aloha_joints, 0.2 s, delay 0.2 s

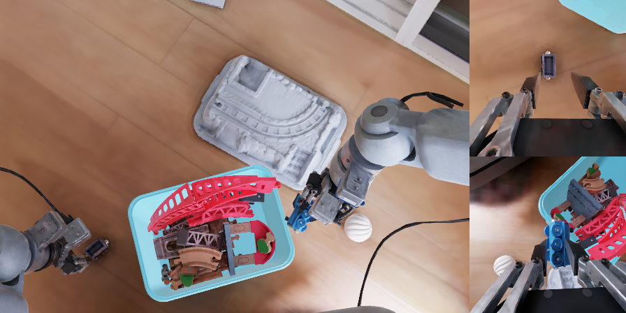R joints 10 39 -83 102 0 12 -48, 285 -112 203, -25 38 -89, 58 79 18, 27. L joints 79 -48 -29 -91 21 27 67, 288 345 91, 7 -28 -96, -85 -52 9, 44. Camera 117 53 1445, 24 -3 -97, -14 -99 0
[1.373, -0.830, -0.499, -1.593, 0.358, 0.477, 1.168, 0.43, 0.177, 0.684, -1.455, 1.780, 0.001, 0.215, -0.843, 0.26]

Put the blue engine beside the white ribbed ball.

[1.188, -0.746, -0.386, -1.595, 0.363, 0.624, 1.403, 0.44, 0.137, 0.589, -1.451, 1.803, 0.035, 0.150, -0.759, 0.05]
